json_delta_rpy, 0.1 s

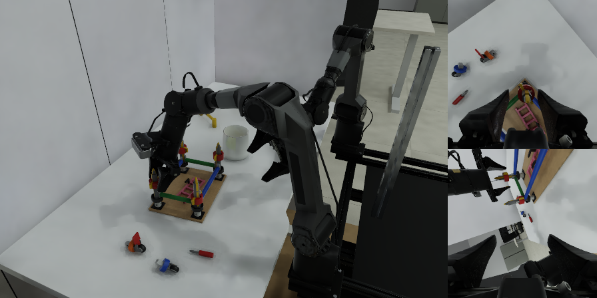R 173 154 135, 40 84 -36, -34 -23 -91, 99. L 406 279 94, 22 30 -93, 80 -59 0, 55. Camera -31 842 643, 34 -77 -55, -91 -41 0

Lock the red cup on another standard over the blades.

{"right": {"grip": 1.00}, "left": {"grip": 0.57}}
